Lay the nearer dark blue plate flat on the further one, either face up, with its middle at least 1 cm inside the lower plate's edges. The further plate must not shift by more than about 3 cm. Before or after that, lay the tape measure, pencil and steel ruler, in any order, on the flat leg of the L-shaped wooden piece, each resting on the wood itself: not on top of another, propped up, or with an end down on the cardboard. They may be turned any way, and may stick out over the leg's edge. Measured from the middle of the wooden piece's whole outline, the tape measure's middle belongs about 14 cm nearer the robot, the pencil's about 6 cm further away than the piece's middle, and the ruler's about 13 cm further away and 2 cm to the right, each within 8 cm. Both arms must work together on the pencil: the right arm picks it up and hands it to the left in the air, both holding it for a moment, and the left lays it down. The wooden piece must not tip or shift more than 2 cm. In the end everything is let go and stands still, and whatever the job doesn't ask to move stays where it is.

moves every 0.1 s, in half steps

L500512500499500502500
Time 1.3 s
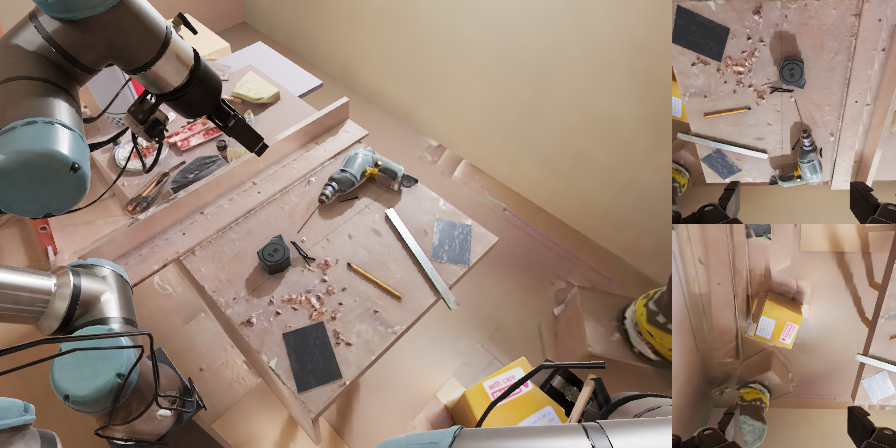C554 R567614271535588532432501573088 L466615376534588532433499574087

L500524502497498503500
L499558504492498508500
L497588507487496513500
L496634511478494520500
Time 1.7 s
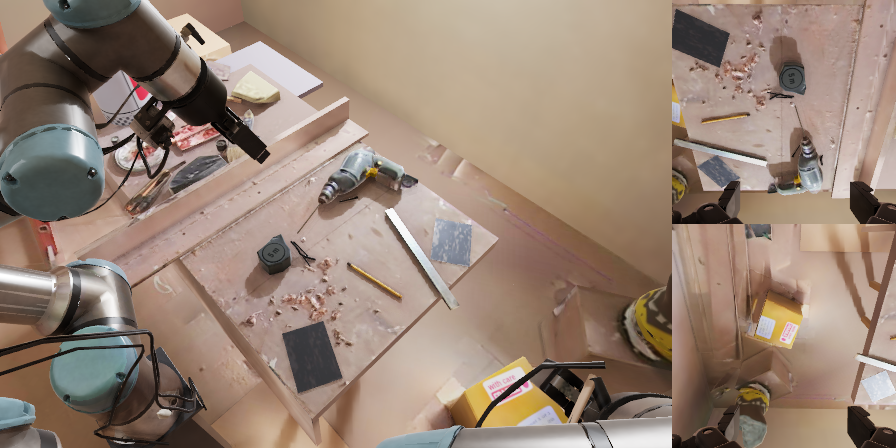C554 R567614271535588532432501573088 L466619376532590530432499574087

L495670514473492525500
L495700515468492530500
L494720516465490533500
L494732516463490535500
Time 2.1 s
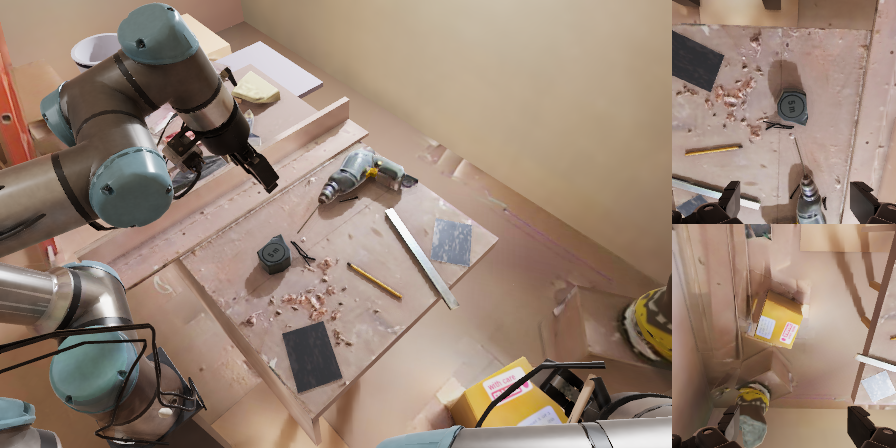C554 R567614271535588532432501573088 L466640378521596521430500572087

L492738516463490535500
L491736514467490533500
L493734512470492528500
L492712510478494522500
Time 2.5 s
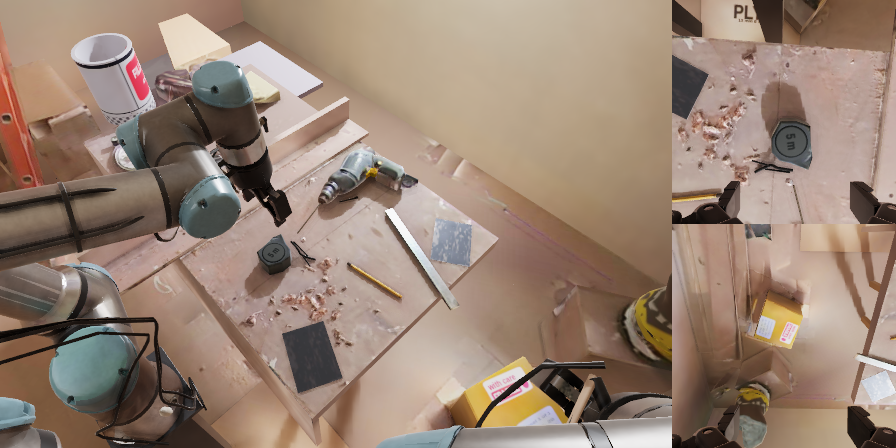C554 R567614271535588532432501573088 L466668380506600507427500569087

L493690506485494514500
L495648503490496509500
L496610501495498505500
L498570500
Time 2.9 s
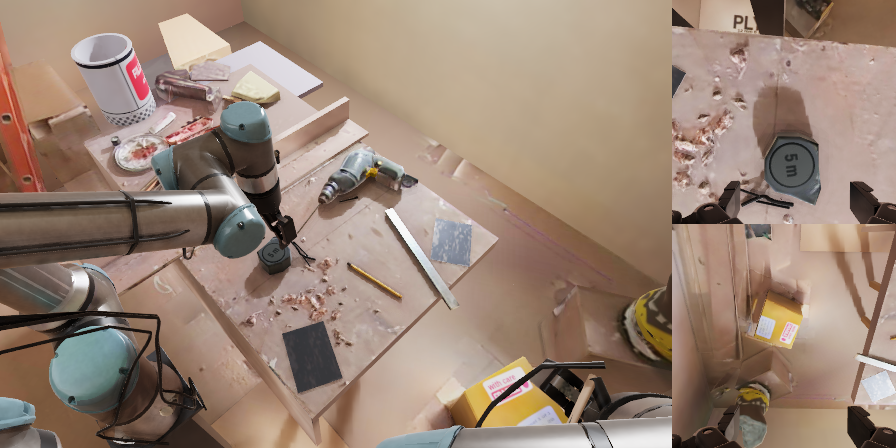C554 R567614271535588532432501573088 L465691381500600500426500567087

L498542500
L498522500
L498512500
L498506500
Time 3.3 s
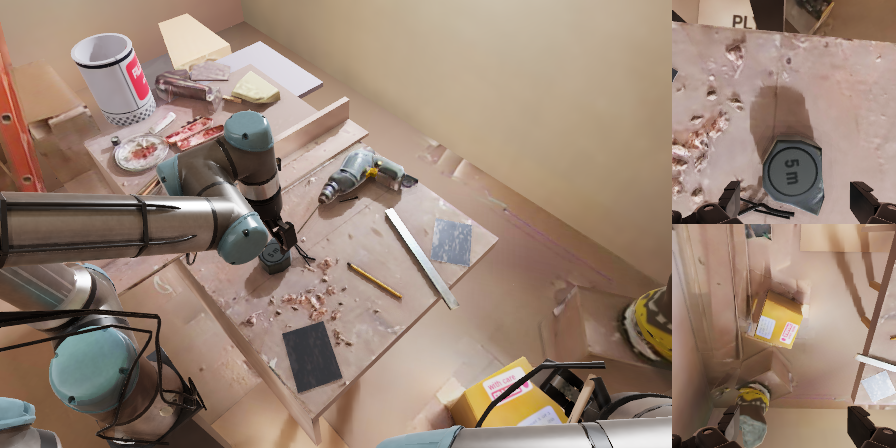C554 R567614271535588532432501573088 L465694380500600500426500567087

hold
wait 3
L500508500
L500516500
L500540502500496500500
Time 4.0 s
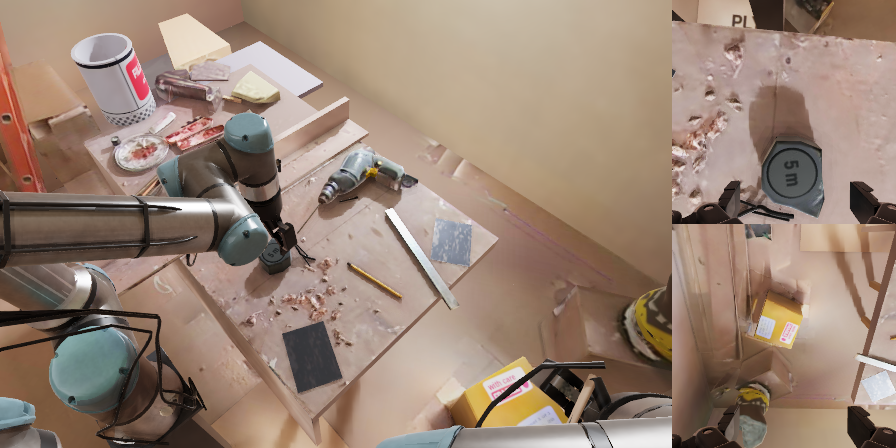C554 R567614271535588532432501573088 L465696381500600500426500567087

L500560502
L500576502500494500500
L500584502500494500500
L500576502
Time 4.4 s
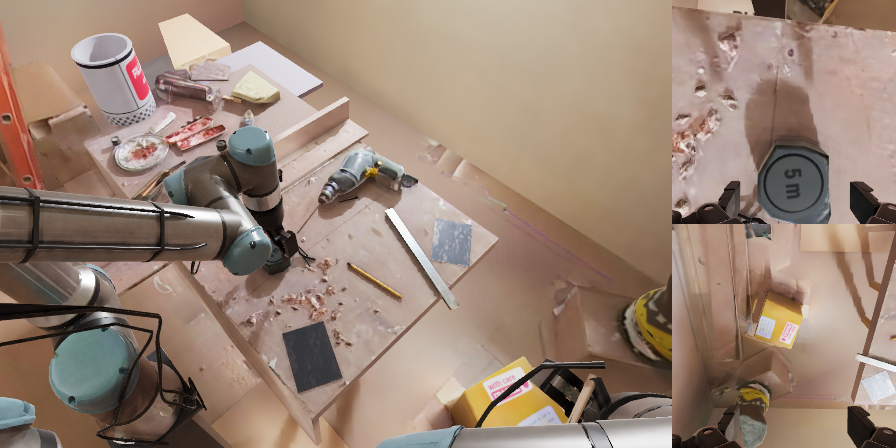C554 R567614271535588532432501573088 L465704381500600500425500566087

L500564502
L500548500
L500536500
L500526500
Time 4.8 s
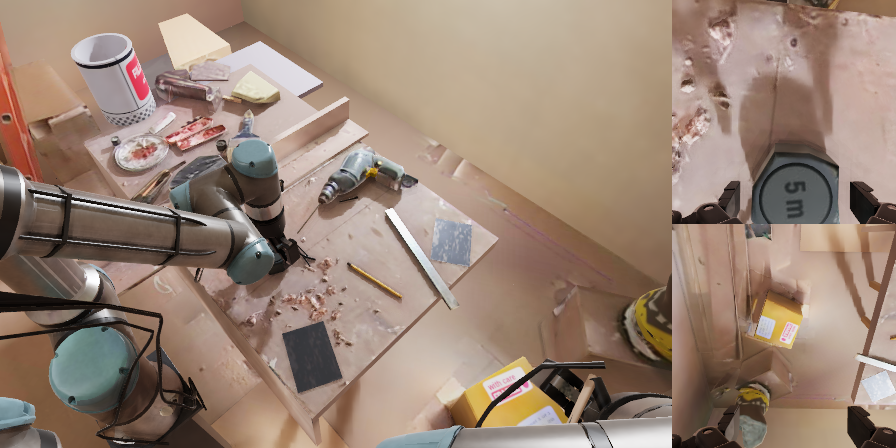C554 R567614271535588532432501573088 L465710381500600500424500565087

L500518500
L500510500500498500460
L500504500500498500460
L500500500500498500460
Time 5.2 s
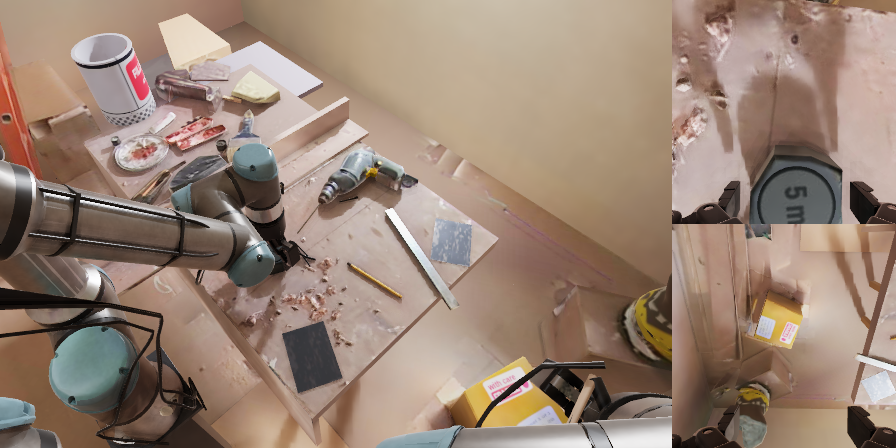C554 R567614271535588532432501573088 L465712381500600500424500565081

L500498500
L500490500500500500460
L500476498500500500460
L500454500500500500460
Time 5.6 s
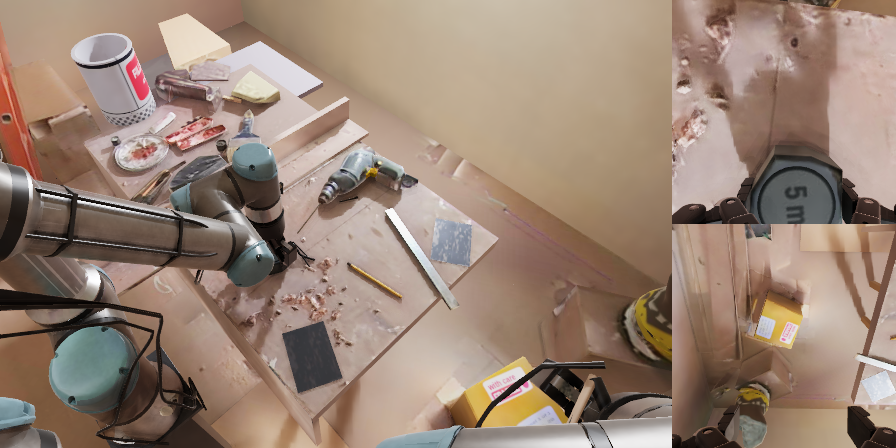C554 R567614271535588532432501573088 L464711381499600500423500564068

L502434500500500498460
L502418501
L502410501
L502420501
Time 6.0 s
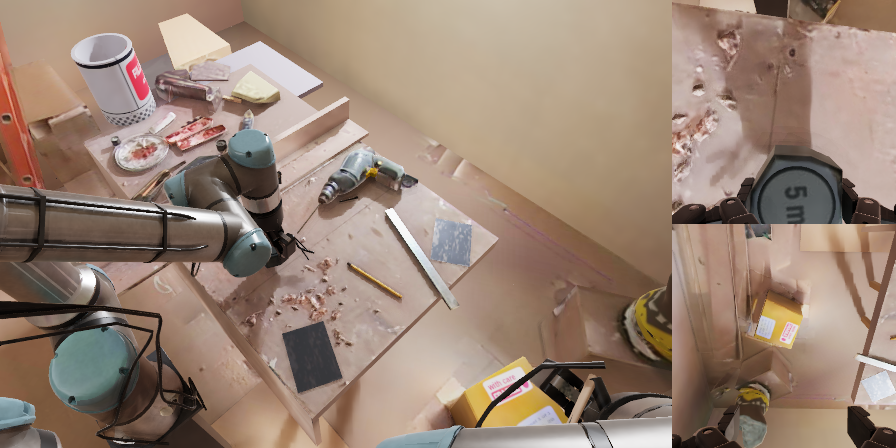C554 R567614271535588532432501573088 L464703381500600500423500564068

L502432500
L502454500
L502470500
L502482500
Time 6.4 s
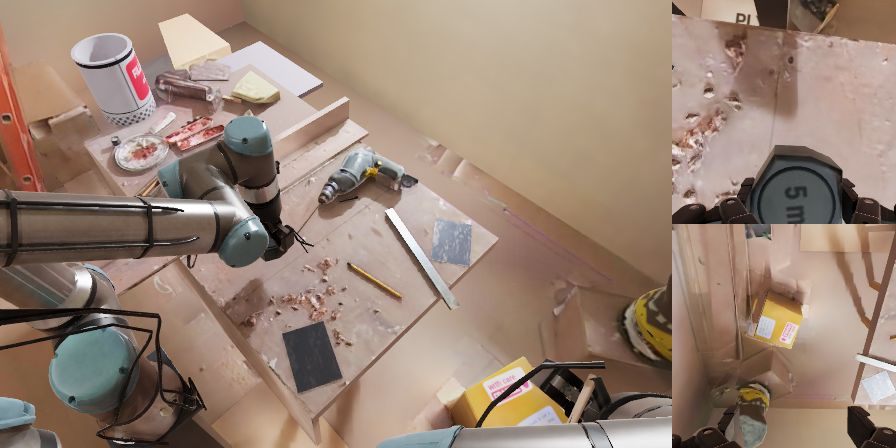C554 R567614271535588532432501573088 L464697381500600500423500564068

L502490501
L504492501
L504494501
L502496501
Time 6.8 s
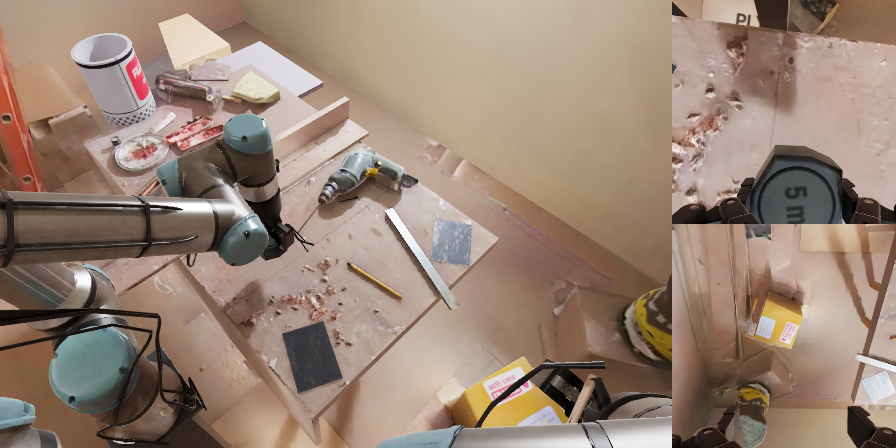C554 R567614271535588532432501573088 L464696381500600500423500564068

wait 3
L499498502500504500490
L495498503500508500490
L482498510500518500490
L471498515500528500490
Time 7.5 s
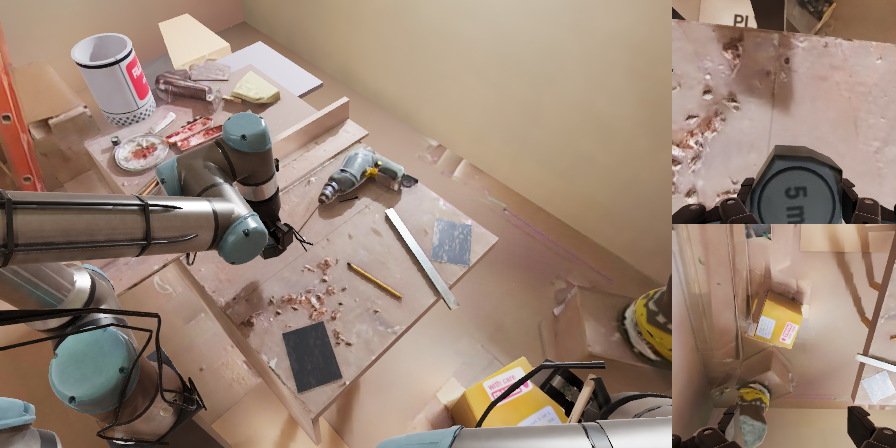C554 R567614271535588532432501573088 L464696381500600500426500567068

L455498525500542500490
L440500533500554500490
L423500541500568500490
L410500546500578500490
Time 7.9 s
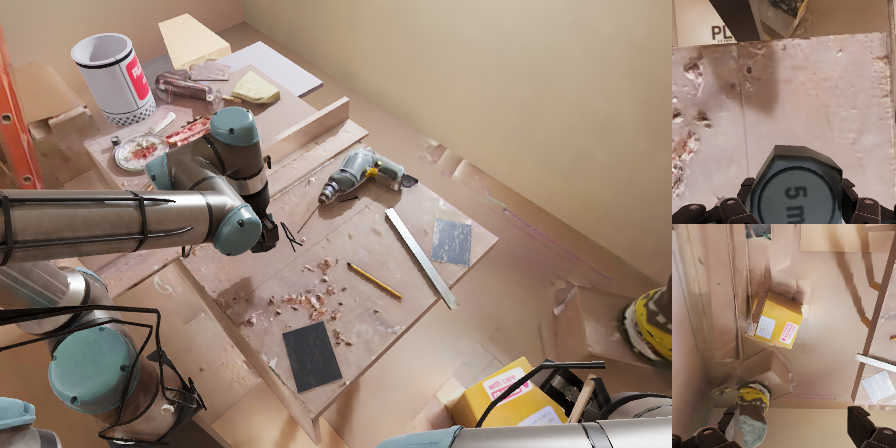C554 R567614271535588532432501573088 L457695385500600500441500581068

L399500551500586500490
L392500554500590500490
L386500558500592500490
L381500561500592500490
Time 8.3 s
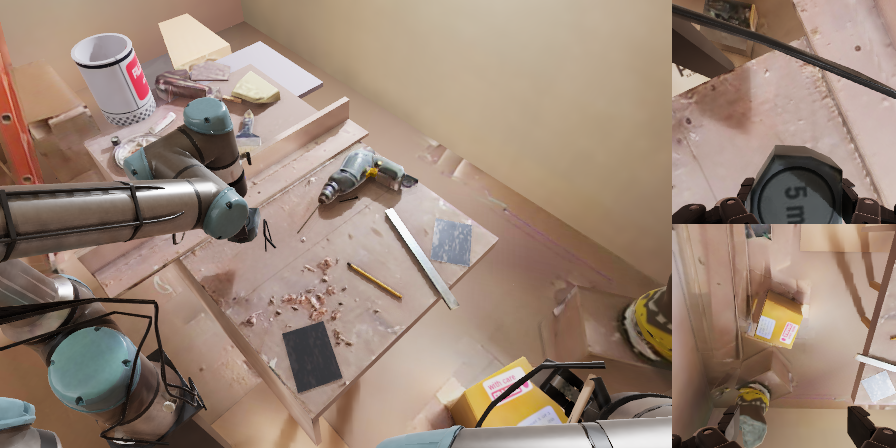C554 R567614271535588532432501573088 L445695392500600500474500597068

L379500564500592500490
L376500564500592500490
L381510561500588500490
L385520560500584500490
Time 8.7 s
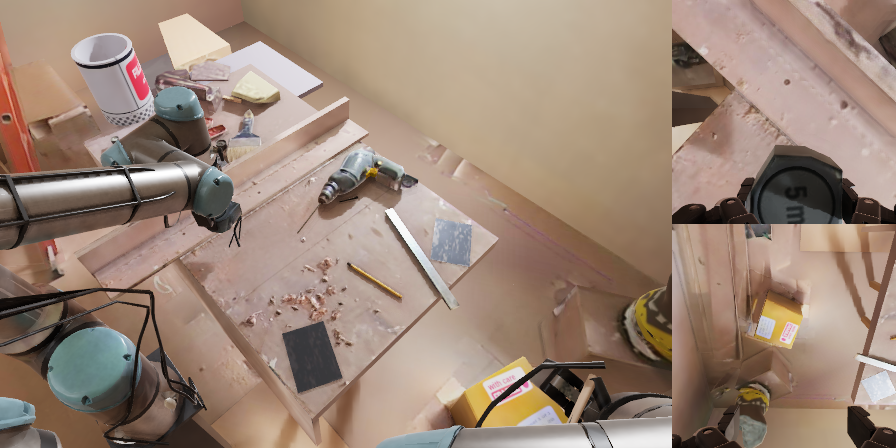C554 R567614271535588532432501573088 L430695399500600500512500599068

L411540548500566500490
L433558537500550502490
L458562522500530502490
L474560512500518502490
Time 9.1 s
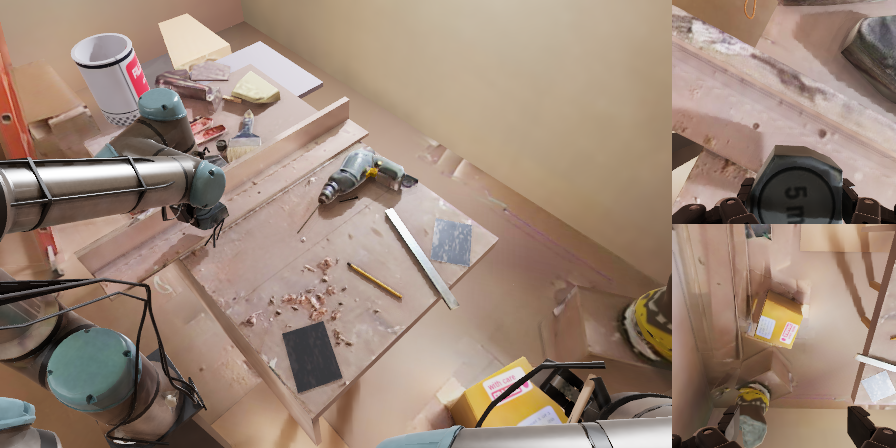C554 R567614271535588532432501573088 L421701404500600500535500594068

L486552503500508500490
L492542500
L496530499
L498522499
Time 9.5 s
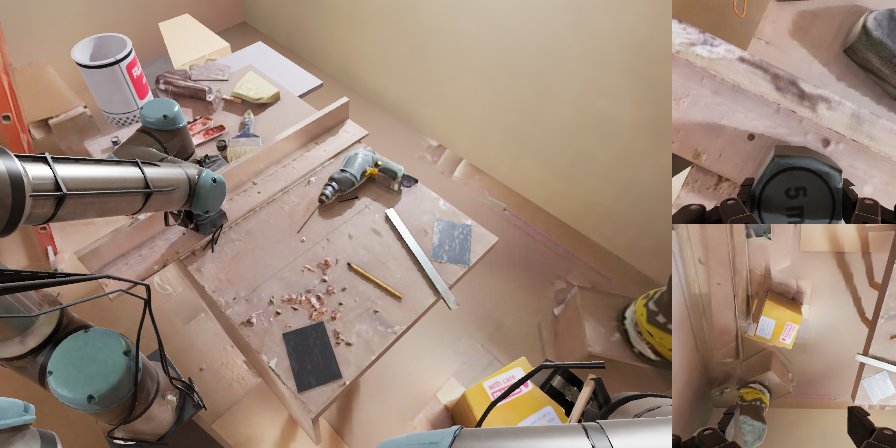C554 R567614271535588532432501573088 L420706405500600500537500593067

L500514498498500500516
L500510498498500500516
L500506498498500500516
L500504498500500500516
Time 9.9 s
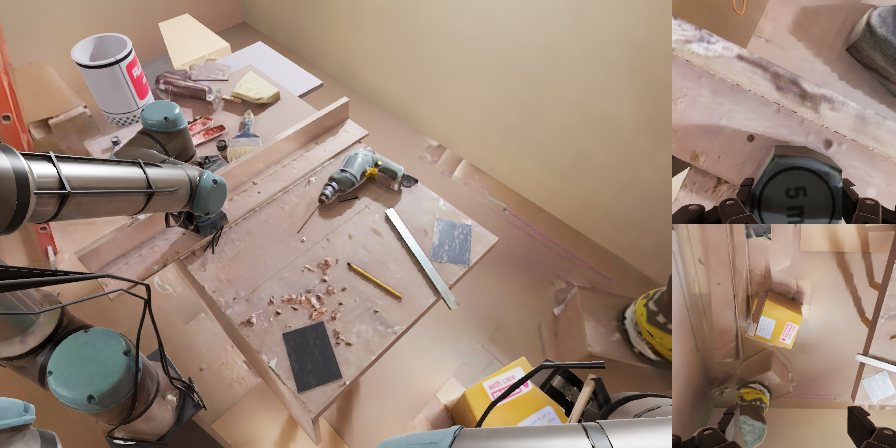C554 R567614271535588532432501573088 L420707405500600500537500593076

L500504498500500500515
hold
hold
hold
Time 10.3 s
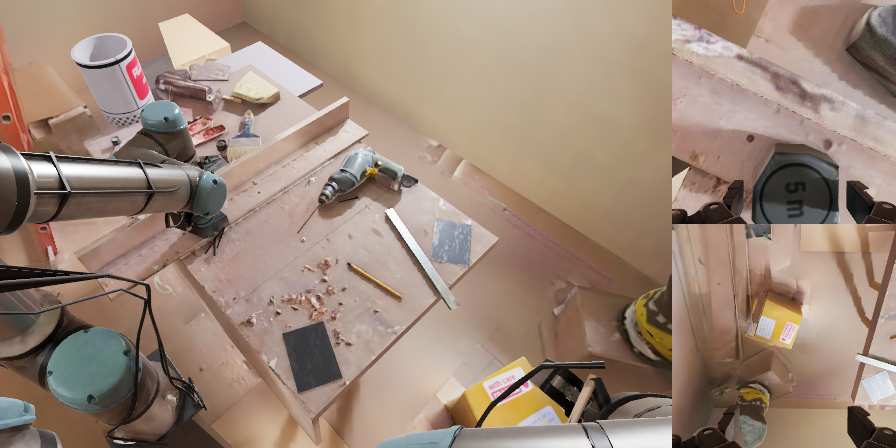C554 R567614271535588532432501573088 L420707405500600500537500593083

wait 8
L500492502
L500484502
L500464502
L500444502
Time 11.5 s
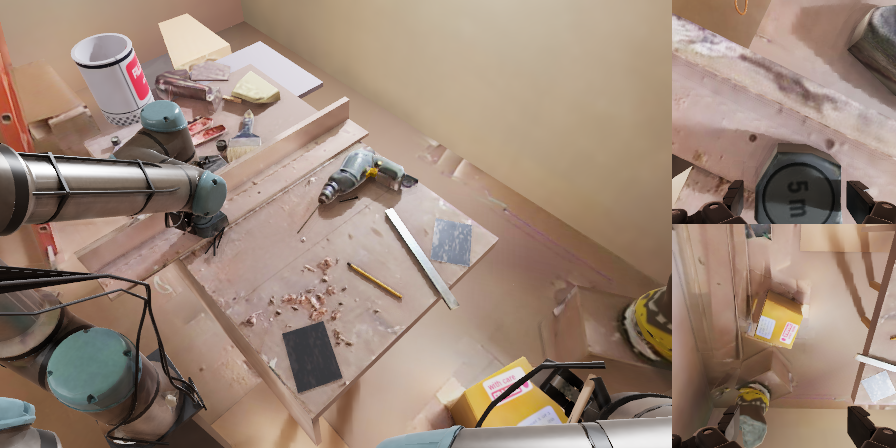C554 R567614271535588532432501573088 L420706404500600499537500593083

L504414501
L510392500500496500500
L546388495500478500467
L580392491500460500467
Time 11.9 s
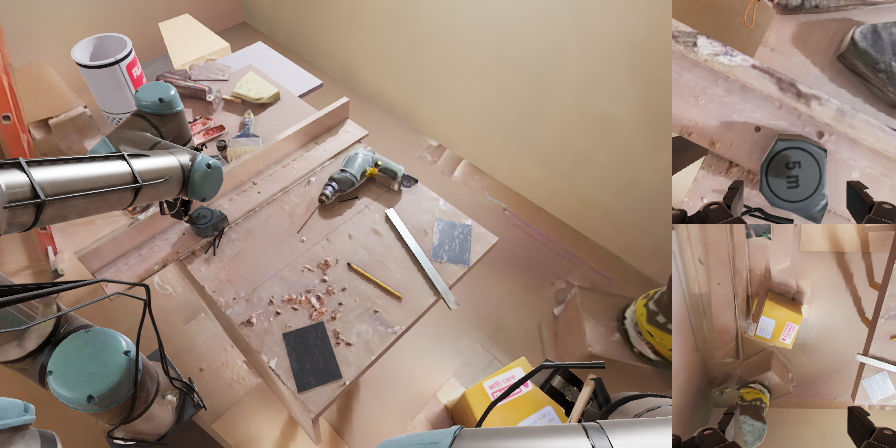C554 R567614271535588532432501573088 L422695404500600499534501594083

L616418485500440500467
L641444481502426500490
L655468478502418500479
L663482476502414500493
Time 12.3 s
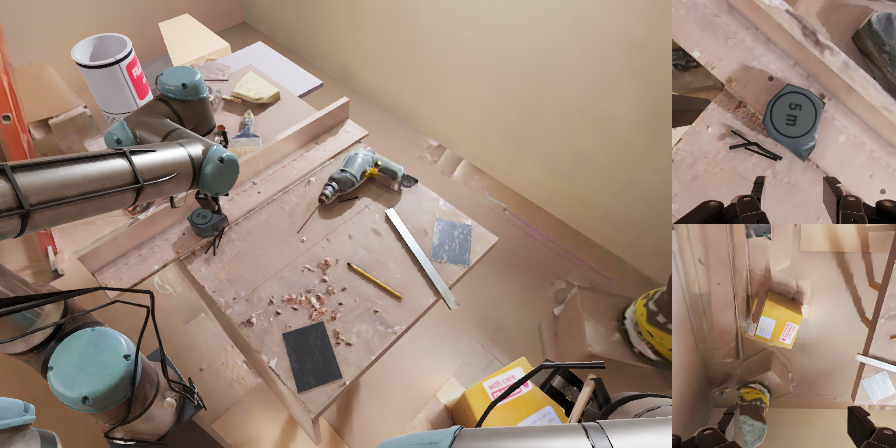C554 R567614271535588532432501573088 L437687402500600500507500600050

L665490475500412500500
L667496475500410500500
L667496477500410500500
L669498476500410500500
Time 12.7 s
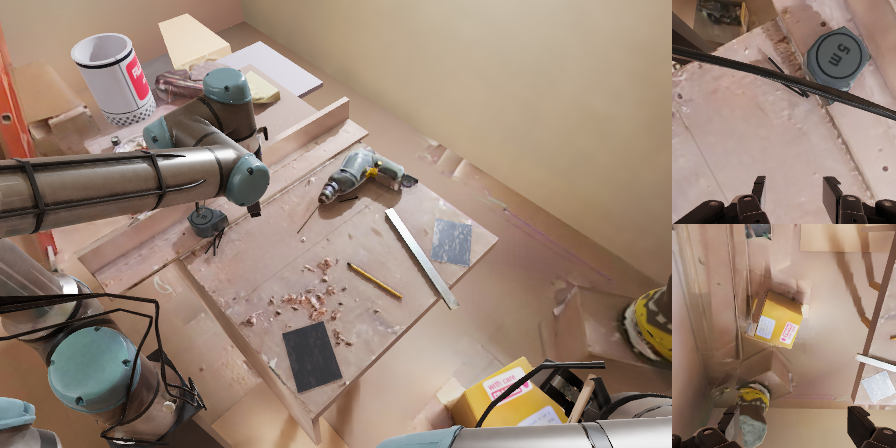C554 R567614271535588532432501573088 L457687399500600500470500595050

L671498476500410500500
L673498475500410500500
L677498474500410500500
L679498474500410500500
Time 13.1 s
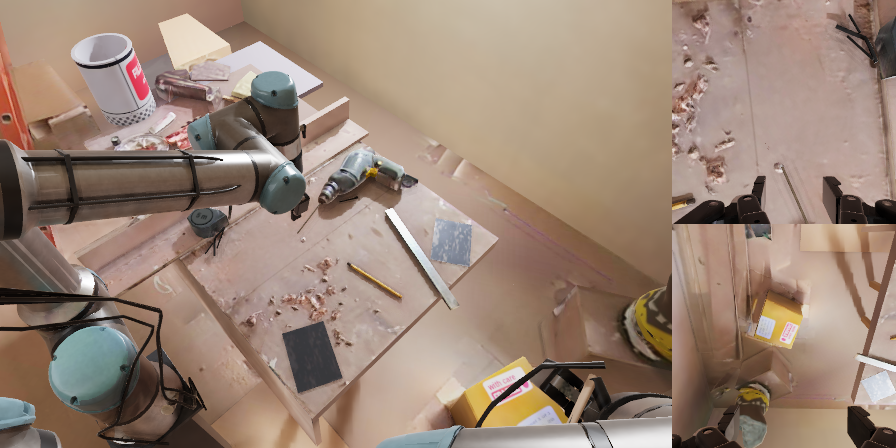C554 R567614271535588532432501573088 L477687397500600500437500578050

L677498474500410500500
L676498473500408500500
L674498473500408500500
L673498473500408500500
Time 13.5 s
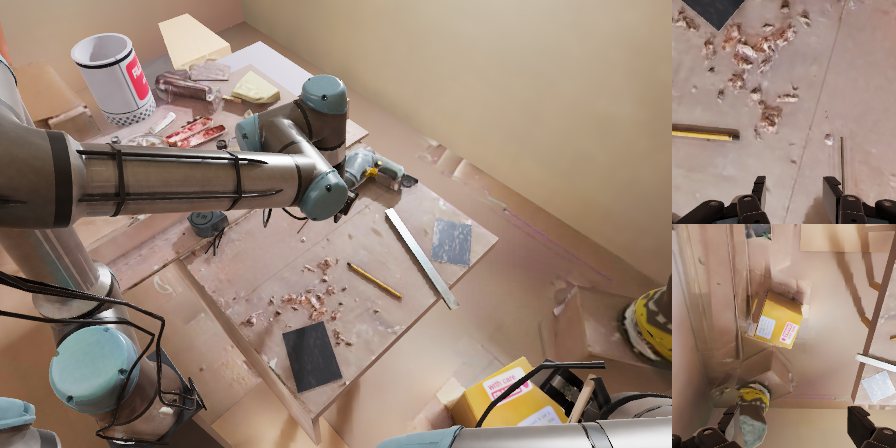C554 R567614271535588532432501573088 L498687394500600500413500548050

L671498474500410500500
L669500474500410500500
L669500474500410500500
L669500476500410500500
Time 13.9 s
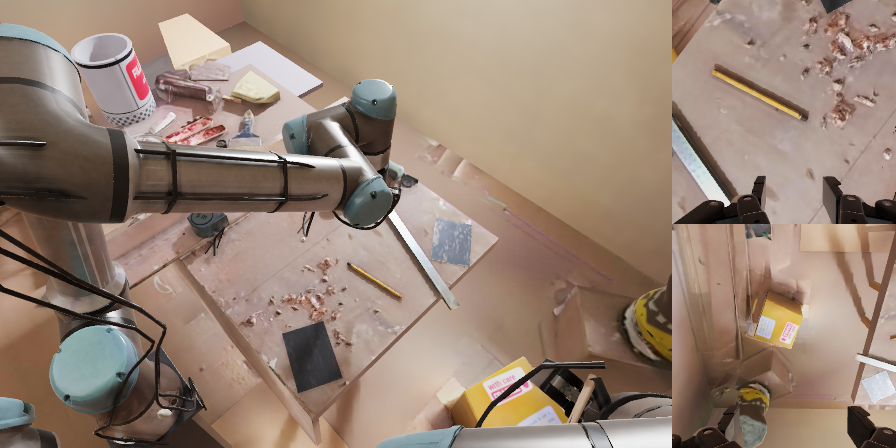C554 R567614271535588532432501573088 L519687391500600500401500513050

L669500476500410500500
L671502476500410500500
L653524478500420500500
L637548480500430500500
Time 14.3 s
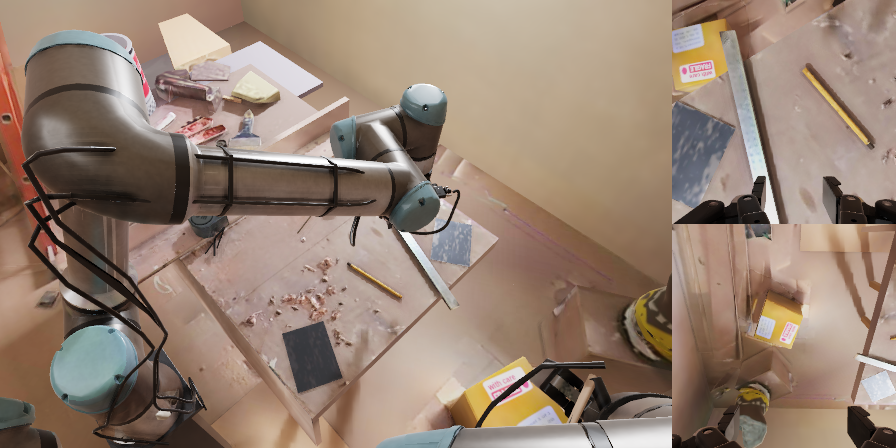C554 R567614271535588532432501573088 L536687388500600500402499480050

L599566485500450500500
L566578491502466500500
L540568495502480500500
L520556497502490500500
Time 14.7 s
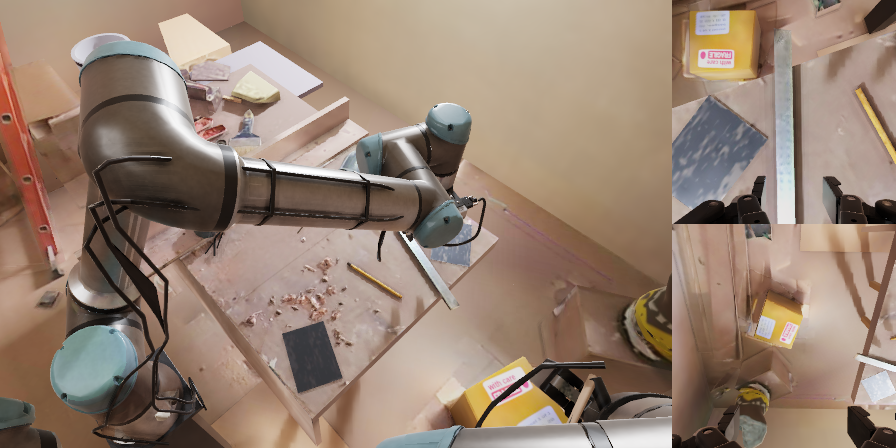C554 R567614271535588532432501573088 L548696386500600500408500460050

L510538500
L504524499
L502514500
L500506500
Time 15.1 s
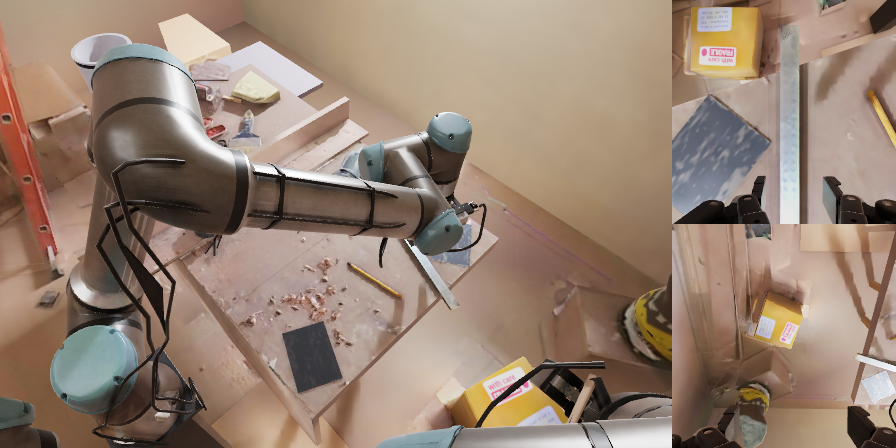C554 R567614271535588532432501573088 L549699386500600500409500459050

hold
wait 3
L500510500
L500520500
L500546500500498500500
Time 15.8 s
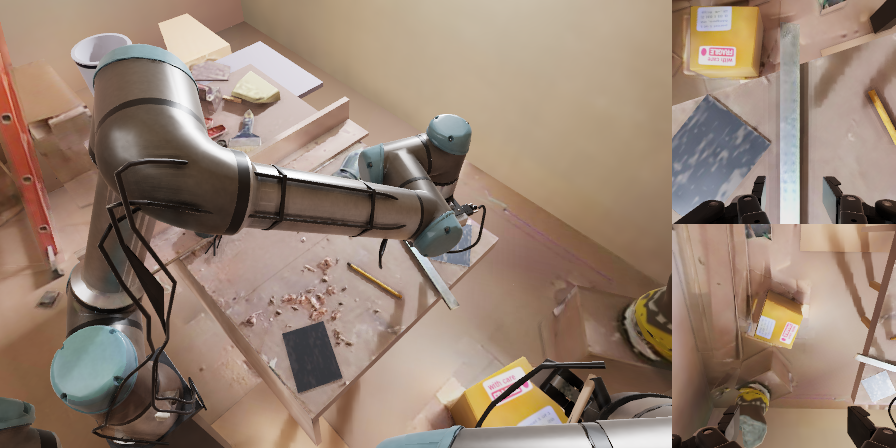C554 R567614271535588532432501573088 L549701386500600500409500459050

L500568500
L500570500500496500500
L500568498
L500554498
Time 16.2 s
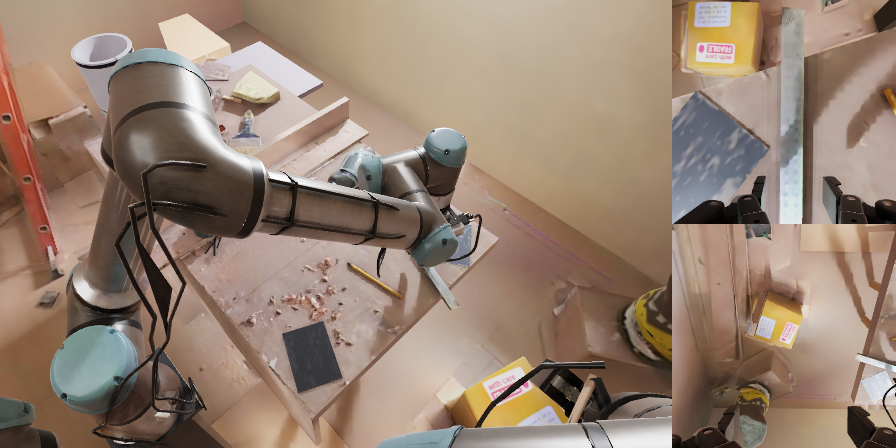C554 R567614271535588532432501573088 L549708386500600500409500458050

L500544498
L500530500500500500460
L500522500500500500460
L500512500500500500460
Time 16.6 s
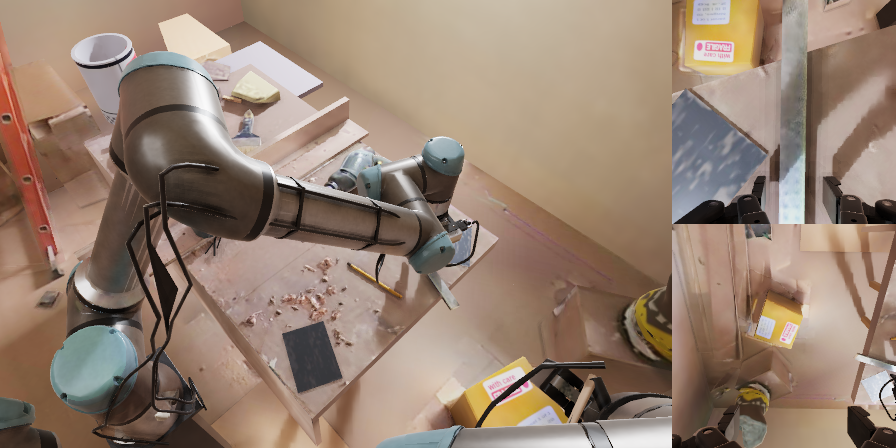C554 R567614271535588532432501573088 L549713386500600500410500457043

L500508500
L500504500500500500463
L500502500500500500477
L500502500500500500479
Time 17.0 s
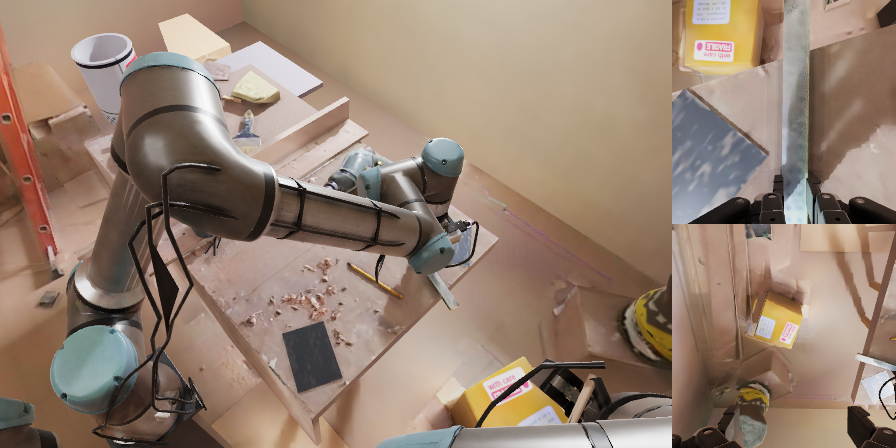C554 R567614271535588532432501573088 L549713386500600500410500457021

L500502500498500500479
L500492500498500500479
L500482500
L500454500
L500428502
L502402501
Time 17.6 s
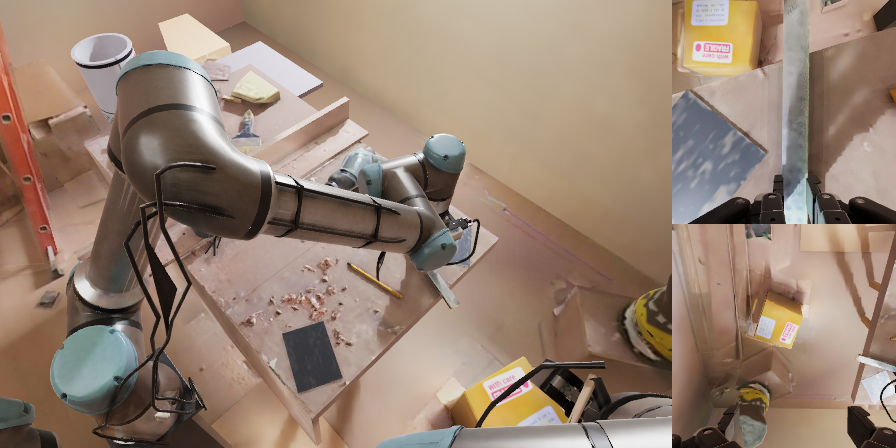C554 R567614271535588532432501573088 L549711386499600500410499457021

L502388501
L502400501
L502414501
L502440501
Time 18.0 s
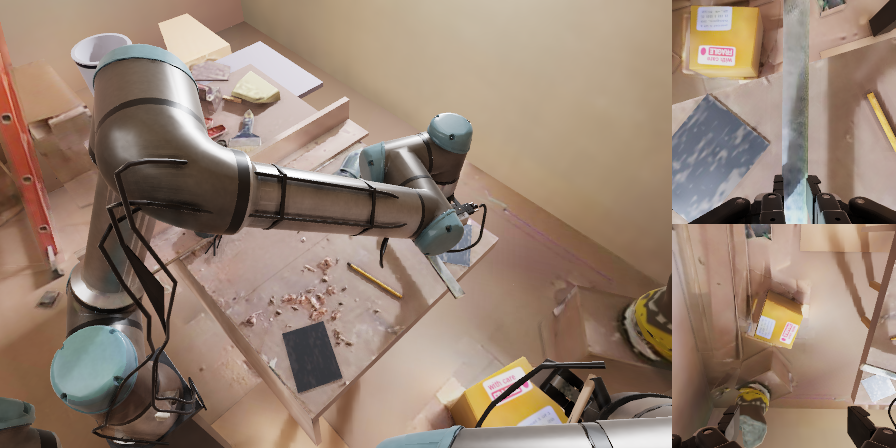C554 R567614271535588532432501573088 L549699386499600500410499457021

L502460501
L502474501
L500484502
L500490502
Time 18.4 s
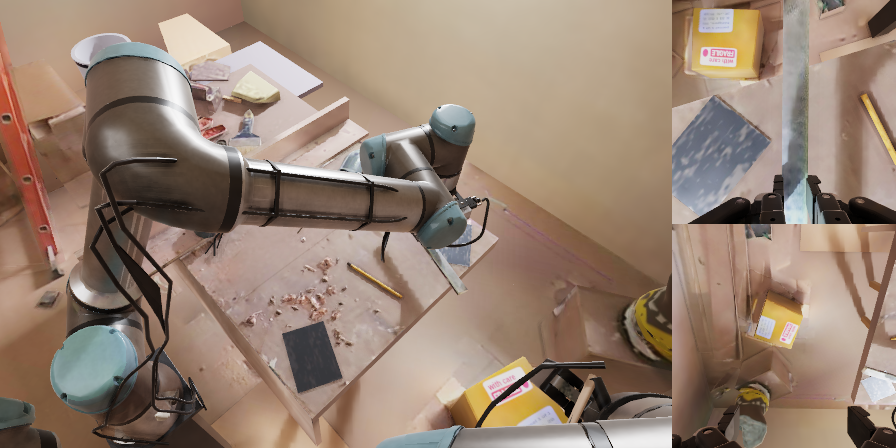C554 R567614271535588532432501573088 L549695386499600500410499457021

L500494500
hold
hold
hold
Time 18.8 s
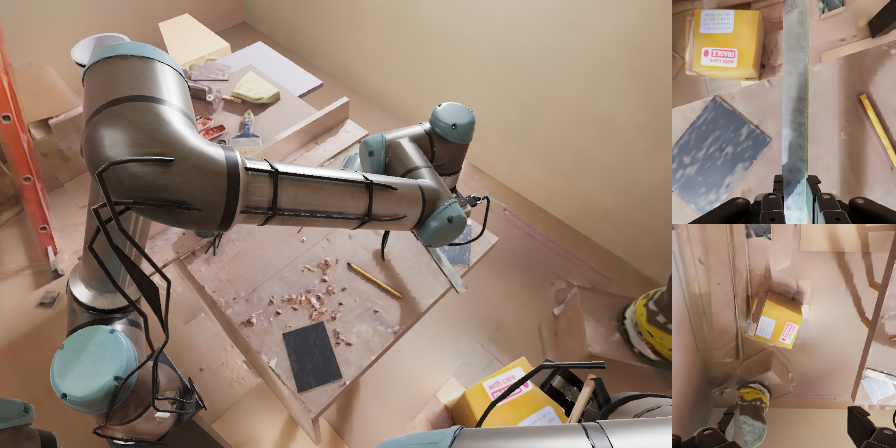C554 R567614271535588532432501573088 L549694386499600500410499457021

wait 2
L494498508502504500490
L487494513500508500490
L467482535500522500490
L447470554500534500490
R498506509498496500467 L417464583500552500490
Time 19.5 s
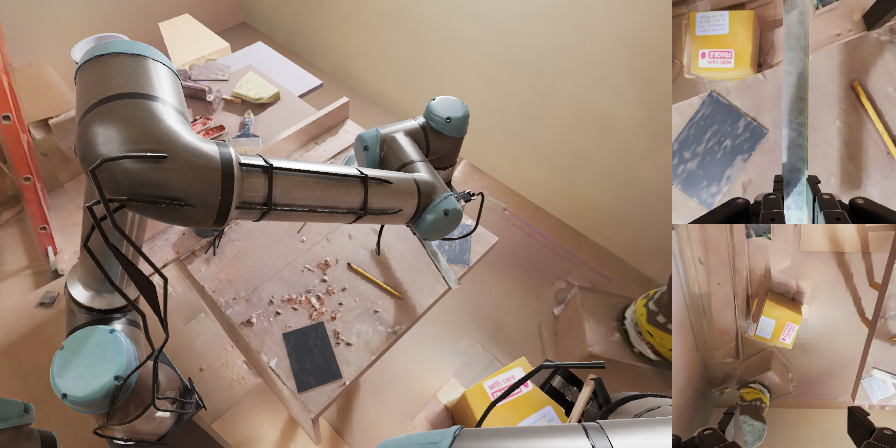C554 R567614271535588532432501573088 L547693389500600500407500462021

R494510516496492499467 L394460607500566500490
R484526539491480498467 L370468629500578500490
R475542561485470499490 L356478645500586500490
R462562593477452497480 L347488653500592500490
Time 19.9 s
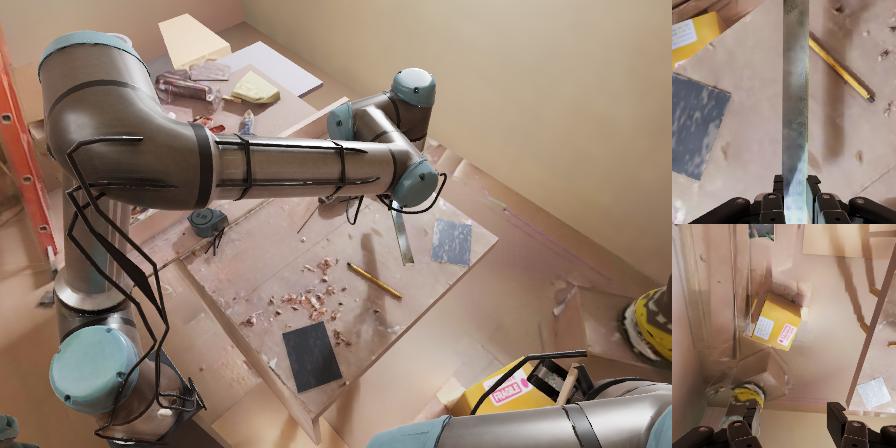C554 R566615273534589532428503570059 L534688402500600500401500489021

R452580620470440497500 L340494659500594500490
R443596643464426496500 L339498662500596500490
R437606659462418495500 L337500662500596502490
R431614668460412495500 L337500664500596502490
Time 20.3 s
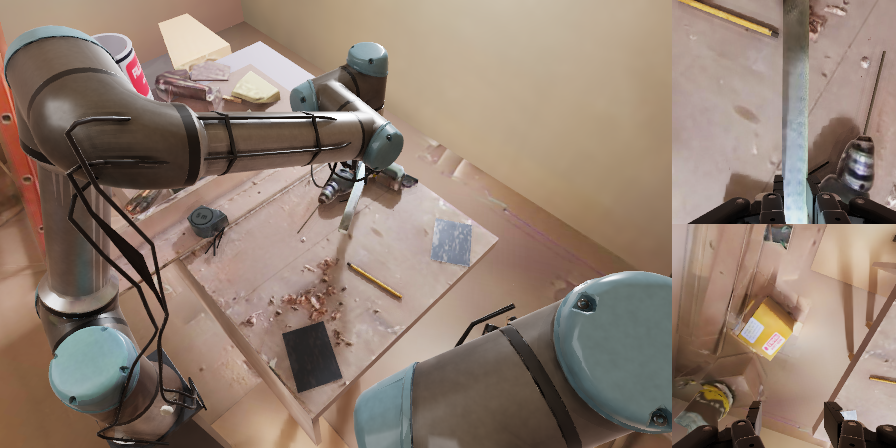C554 R559627290526593527411512544055 L513687424500600500406500533021

R428618673460410495500 L337504664500594502490
R426622674460410497500 L337510664500576502490
R428626673463410499500 L337516664500560500490
R430628671467410500500 L352544648500538500490
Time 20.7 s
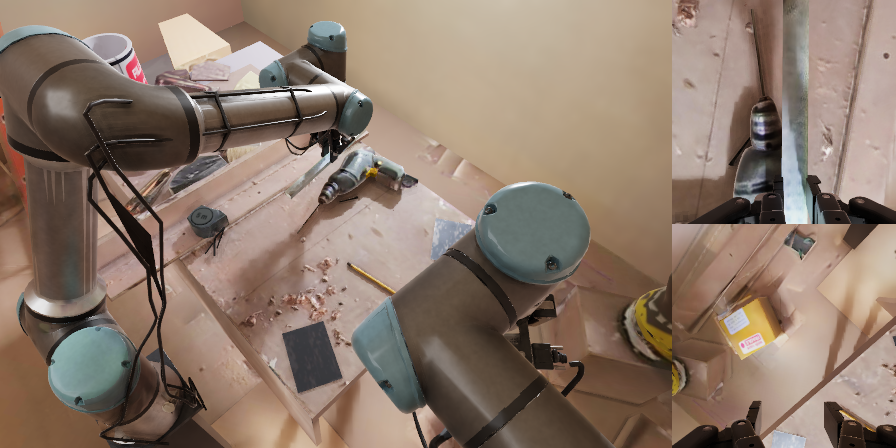C554 R551641311518596520402517506055 L494688443500600500422500563021

R430630671469410501500 L365570635498522500490
R431634668472410505500 L402598597498512500490
R431638667475412506500 L433618565
R432640664475412508500 L461614536
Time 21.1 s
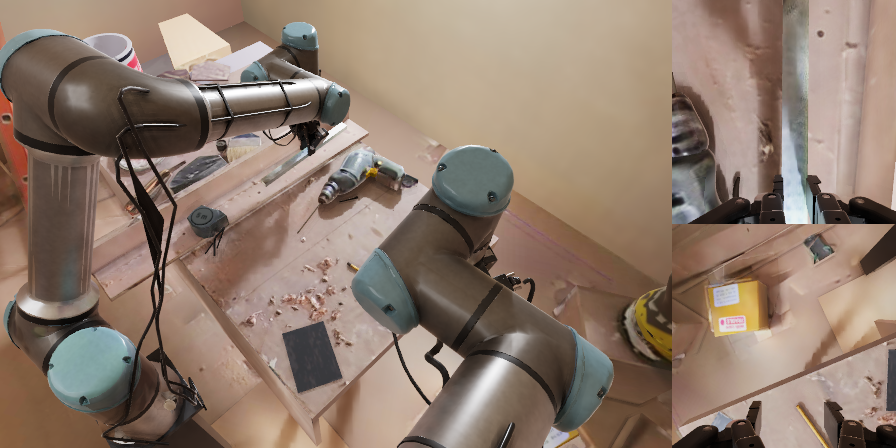C554 R543657331510599513407514467055 L481697456500600500427500568021

R432642662475410508500 L479602517
R435646657475412508500 L489584507
R436652653478416509500 L494564501
R445664632481428509500 L496546501
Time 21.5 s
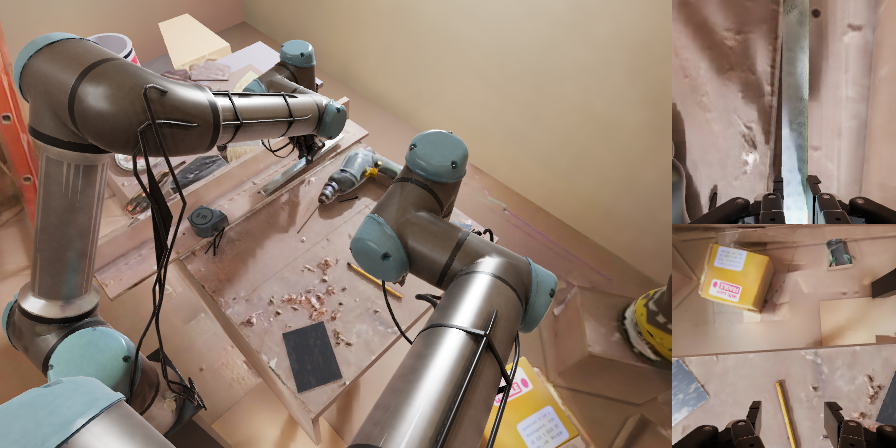C554 R535674350503600506424506435055 L480707458500600500427500568021

R455674612485440506500 L496532499
R467666578489458505500 L498522499500500502514
R479656550493474504500 L498514499500500502513
R488624528496486501500 L498510499500500502513
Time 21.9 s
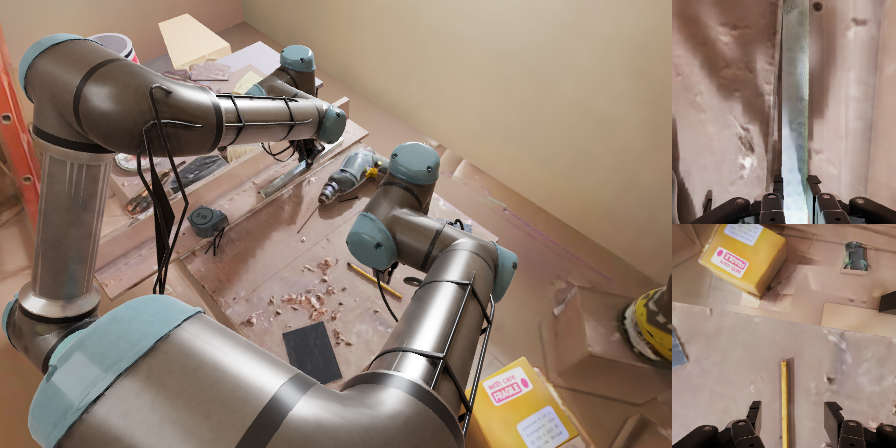C554 R531694361500600501438501421055 L480710458500600500427500568022

R493594514498492500500 L498508499500500500513
R495564505 L498508499498500500510
R496538501 L498506499
R498522500 L498506499
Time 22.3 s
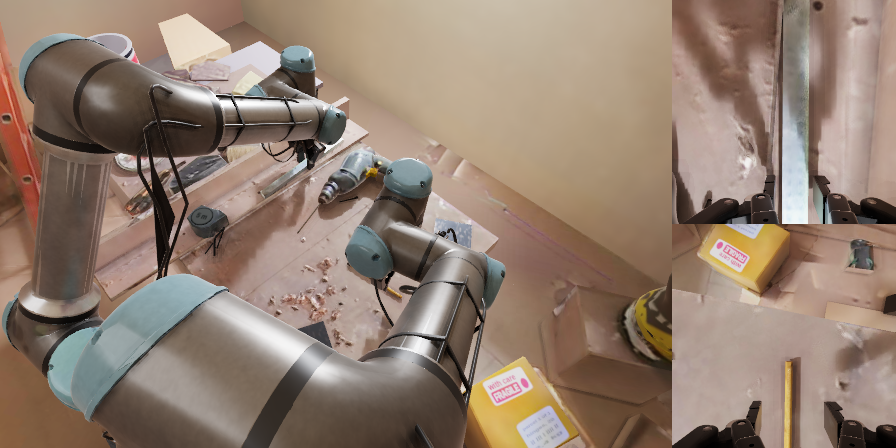C554 R531702362500600500440500420055 L480710458500600500427500568034

R498512500 L498506499
R498508500 L498506500
R498504500 L498506500
L498504500
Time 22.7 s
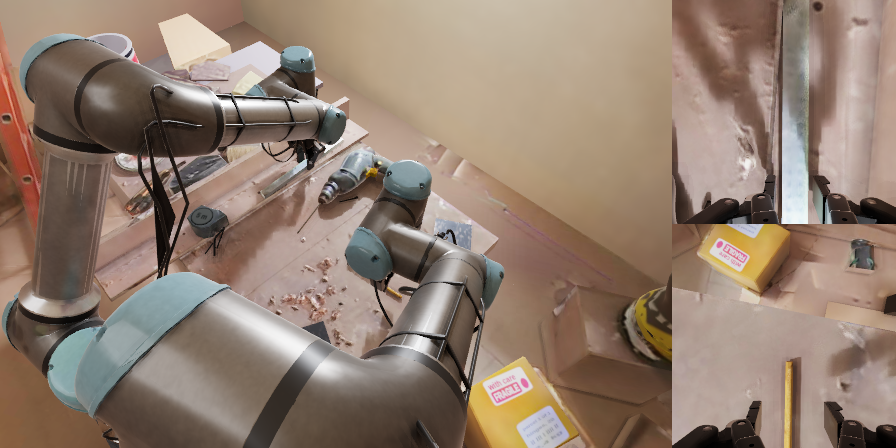C554 R530703362500600500440500420055 L480710458500600500427500568034

L500504500
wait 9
R502508500
R502516500
R504534499
R506550501
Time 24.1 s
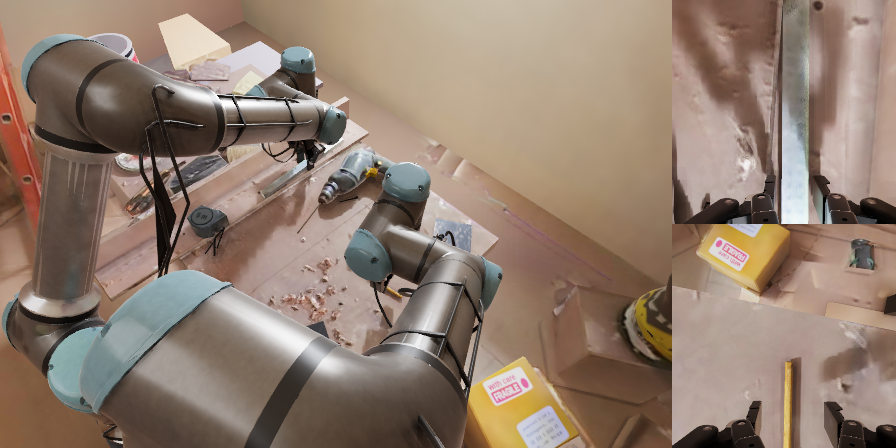C554 R530705362500600500441500420055 L479711458500600499427500568034

R506552501
R506550501
R506540499 L500492500
R504534499 L500486500
